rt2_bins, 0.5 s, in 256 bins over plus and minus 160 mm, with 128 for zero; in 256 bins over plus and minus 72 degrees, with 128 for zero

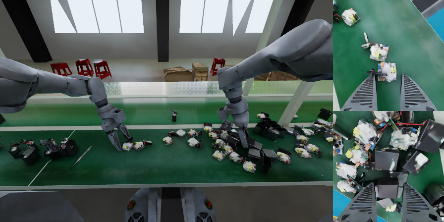R 275 -400 54, -18 -41 -89, 86 -50 5, 75. L 282 251 19, -15 -30 -94, -90 43 1, 68. Base. Camera -236 22 570, 84 0 -55, 0 -100 0

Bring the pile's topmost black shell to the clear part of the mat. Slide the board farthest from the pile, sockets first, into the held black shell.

0 126 127 125 128 128 128 94 130 126 129 128 127 128 110 128 128 128
